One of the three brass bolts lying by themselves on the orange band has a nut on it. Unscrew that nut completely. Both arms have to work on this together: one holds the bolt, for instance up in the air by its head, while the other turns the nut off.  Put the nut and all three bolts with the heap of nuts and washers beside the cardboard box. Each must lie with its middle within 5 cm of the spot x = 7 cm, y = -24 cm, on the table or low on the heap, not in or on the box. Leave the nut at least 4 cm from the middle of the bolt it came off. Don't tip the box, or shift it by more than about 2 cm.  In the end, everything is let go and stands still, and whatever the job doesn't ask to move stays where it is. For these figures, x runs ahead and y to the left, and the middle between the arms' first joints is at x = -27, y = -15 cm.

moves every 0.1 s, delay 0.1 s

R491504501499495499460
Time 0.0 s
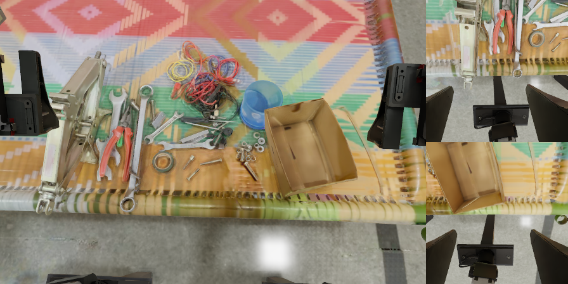C570 R569600289501588547600501496087 L433599295503587549600498498087

R483509503499491498460
R472514505499484496460
R465514506499480494472
R474508503500484495481
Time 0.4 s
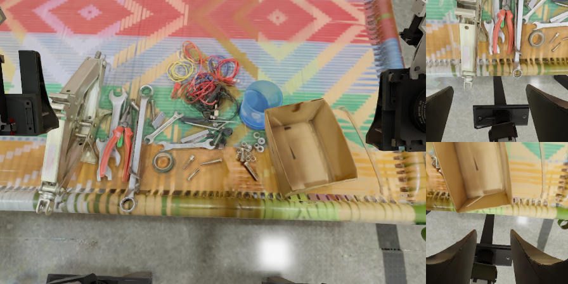C570 R563605290497590544600500507032 L433599295503587549600498498087

R475508504501484494495
R472511505501482493500
R476509503501485495500
R475510504501484495500
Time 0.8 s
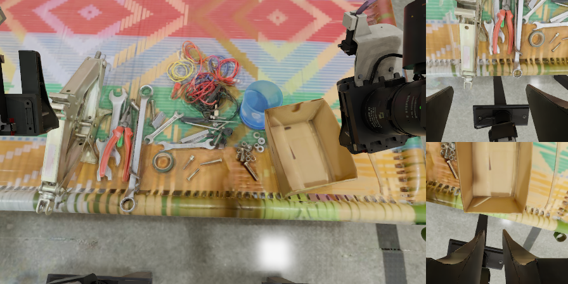C570 R553609291493591541596496526021 L433599295503587549600498498087

R472511506501482494500
R475509504500484495500
R474511505500484494500
R471516508499482494500
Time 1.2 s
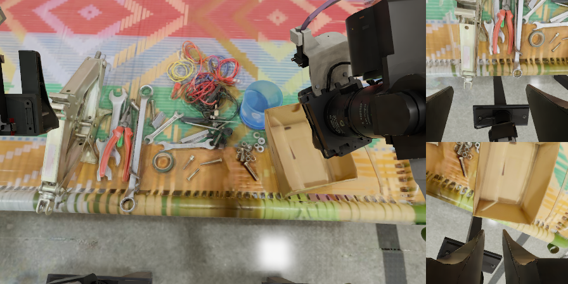C570 R544612291490591539590492543021 L433599295503587549600498498087

R475515507498485495500
R474517507498484494500
R470517508499481494500
R475514507499484495500
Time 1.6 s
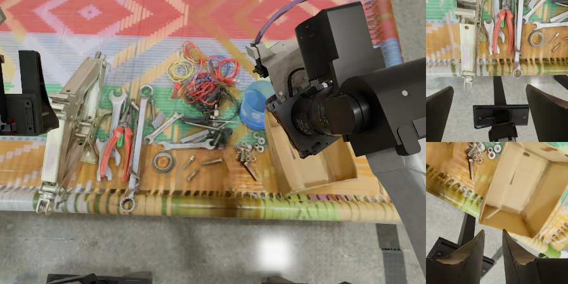C570 R534617293488593535581489558021 L433599295503587549600498498087

R474516507498483494500
R470517508499481494500
R473514507500484495500
R472515507499482495500
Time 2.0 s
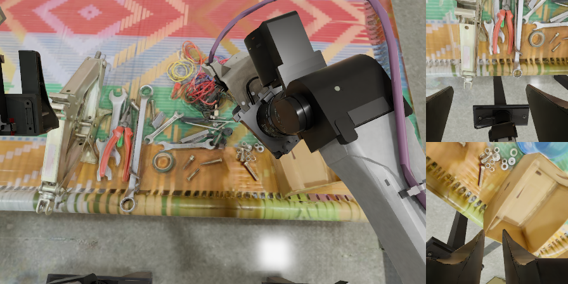C570 R525623294486594530568487572021 L433599295503587549600498498087

R470516508499480494500
R474513508500484496500
R472514510501482496500
R469513511502480496500
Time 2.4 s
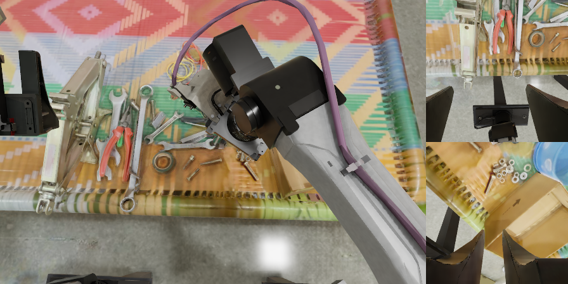C570 R517629295487596524553487583021 L433599295503587549600498498087

R474510509501483497500
R473514510501481497500
R471515512502479497500
R466522512501475496500
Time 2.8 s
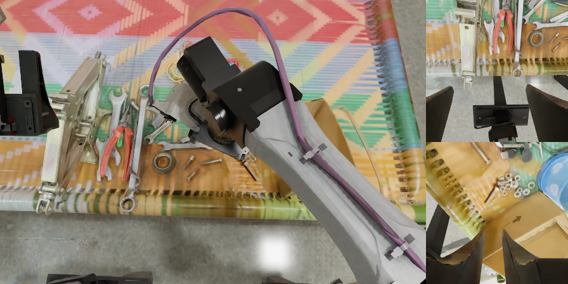C570 R510636296488597520537486592021 L433599295503587549600498498087

R467528510499473495500
R472531510500473496500
R475532510500473496500
R483524505500480497500
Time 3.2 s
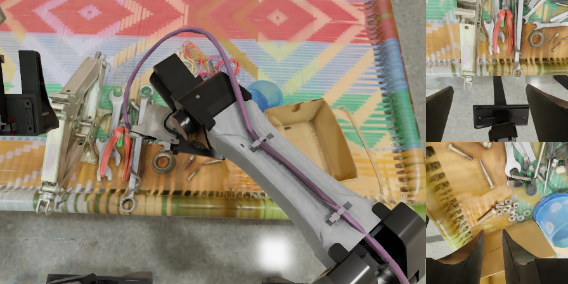C570 R501646298489598515512486598021 L433599295503587549600498498087

R487532501497481495500
R488535500497482495500
R488537499496482495500
R492527497496486496500
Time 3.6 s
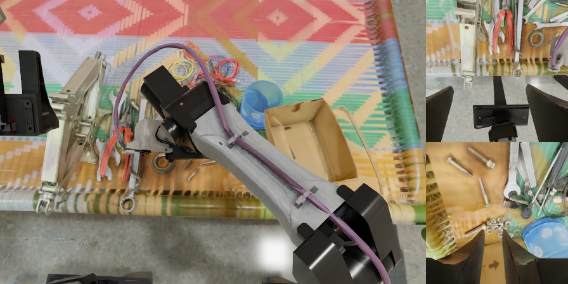C570 R498655300491599512494487599021 L433599295503587549600498498087

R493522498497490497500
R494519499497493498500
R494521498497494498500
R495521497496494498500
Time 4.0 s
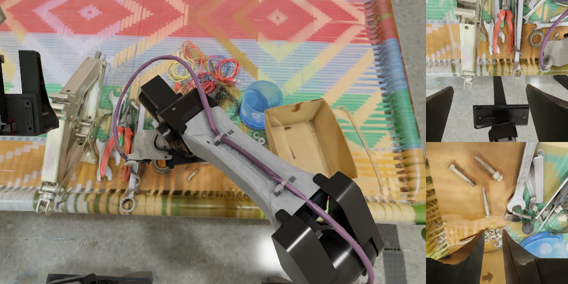C570 R497661300494599509485491598021 L433599295503587549600498498087

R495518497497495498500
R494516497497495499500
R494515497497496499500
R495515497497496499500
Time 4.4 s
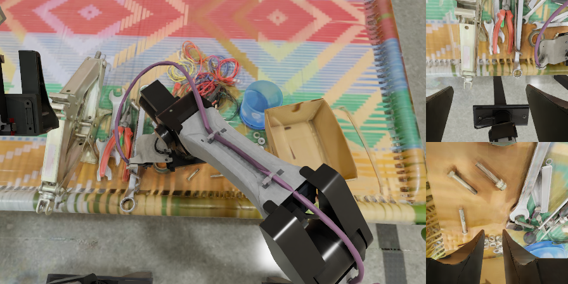C570 R497665300496600506482493598021 L433599295503587549600498498087

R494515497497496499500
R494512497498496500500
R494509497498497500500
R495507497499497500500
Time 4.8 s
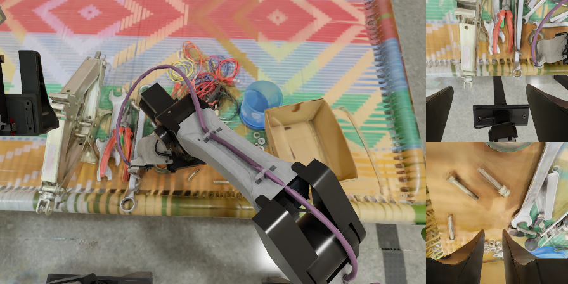C570 R497667299497600505481495598021 L433599295503587549600498498087

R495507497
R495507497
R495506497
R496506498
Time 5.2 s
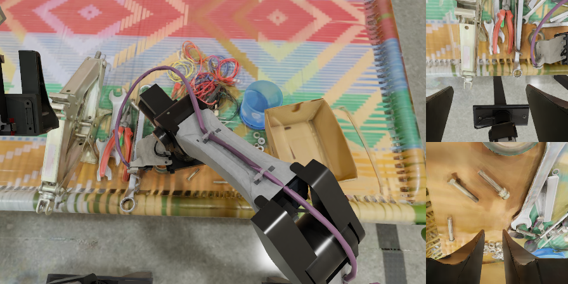C570 R496668299497600505480495598021 L433599295503587549600498498087

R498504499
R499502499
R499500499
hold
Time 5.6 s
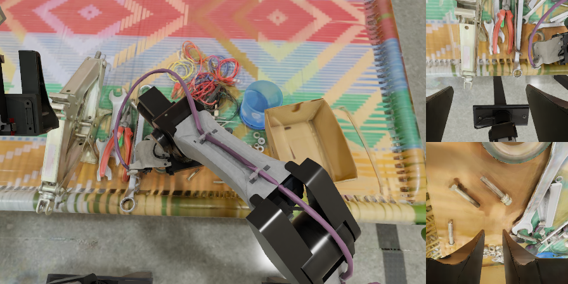C570 R496669299497600504478496598021 L433599295503587549600498498087

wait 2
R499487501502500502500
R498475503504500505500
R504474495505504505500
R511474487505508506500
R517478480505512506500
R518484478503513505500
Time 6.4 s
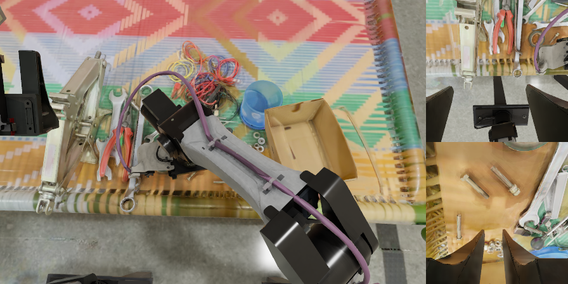C570 R498666295494600506481493598021 L433599295503587549600498498087

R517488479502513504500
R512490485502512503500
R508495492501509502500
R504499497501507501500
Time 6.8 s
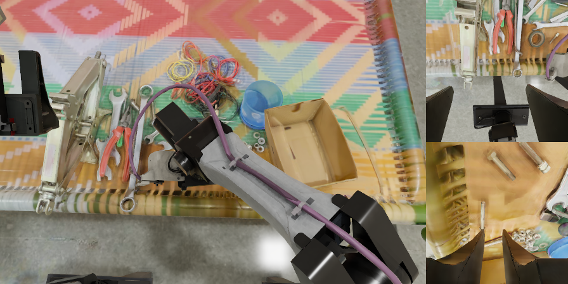C570 R503665289494600506490493599021 L433599295503587549600498498087

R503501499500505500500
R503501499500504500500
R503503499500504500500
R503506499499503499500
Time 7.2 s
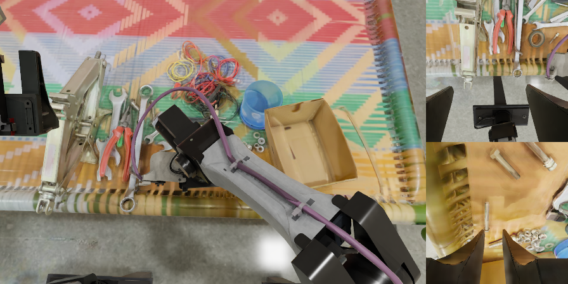C570 R504667288494600506493494600021 L433599295503587549600498498087

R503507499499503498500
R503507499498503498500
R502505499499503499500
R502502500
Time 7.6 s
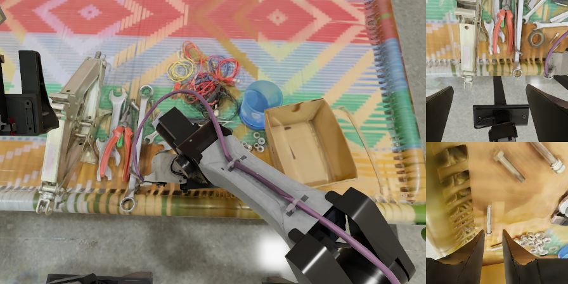C570 R505669287496600504494496600021 L433599295503587549600498498087

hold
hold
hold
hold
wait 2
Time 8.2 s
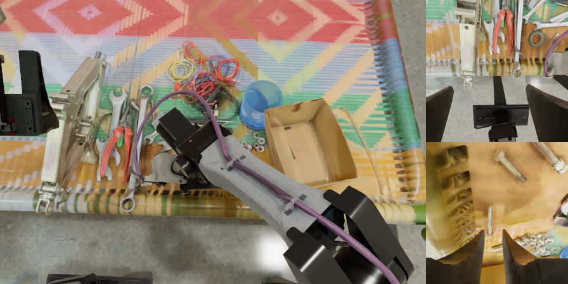C570 R505669287496600504495496600021 L433599295503587549600498498087

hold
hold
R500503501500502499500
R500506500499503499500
